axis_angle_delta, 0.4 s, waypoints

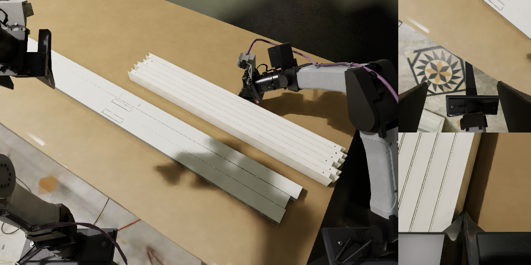R 473 -79 22, 22 81 -54, 93 -34 -14, 0. L 273 424 306, 45 1 -89, 2 -100 0, 87. Camera -165 60 747, 57 0 -82, 0 -100 0

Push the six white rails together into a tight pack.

right position: -2.0 1.0 0.6; rotation: 0.19 0.97 0.17 1.9
